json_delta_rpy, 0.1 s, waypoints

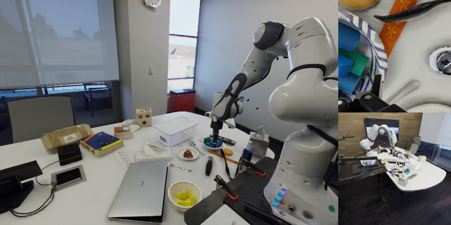R 479 -235 102, -1 0 -100, -61 79 1, 88. Camera -87 580 657, 74 -57 -35, -60 -80 3

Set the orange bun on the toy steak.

{"arm": {"position": {"x": -12.1, "y": -106.0, "z": 20.0}, "rotation": {"roll": 0.0, "pitch": 0.0, "yaw": 1.5}}}
